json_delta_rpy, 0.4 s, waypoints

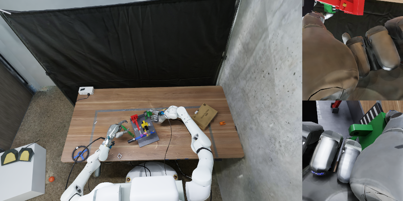R 650 18 111, 29 95 -9, 19 3 98, 53, tips -47 -135 233, -45 -201 235, -13 -144 130, 6 -146 130, 25 -150 123. L 517 185 154, 43 -77 -48, 88 24 40, 43, tips -39 137 237, -39 189 236, -12 143 138, 9 144 134, 28 149 125. Camera -86 2 1391, 56 -1 -83, -4 -100 -2

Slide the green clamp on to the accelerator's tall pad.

{"right": {"grip": 0.11, "thumb": {"thumb_x": -0.2, "thumb_y": 0.4, "thumb_z": 0.0}, "index": {"index_x": 0.2, "index_y": 0.5, "index_z": 0.0}}, "left": {"position": {"x": 67.2, "y": 6.9, "z": -23.2}, "rotation": {"roll": -18.7, "pitch": 21.6, "yaw": -0.3}, "grip": 0.44, "thumb": {"thumb_x": -0.5, "thumb_y": -0.7, "thumb_z": 0.1}, "index": {"index_x": 0.1, "index_y": -0.3, "index_z": 0.0}, "ring": {"ring_x": 0.0, "ring_y": -0.1, "ring_z": 0.1}, "little": {"little_x": -0.1, "little_y": 0.1, "little_z": -0.1}}}
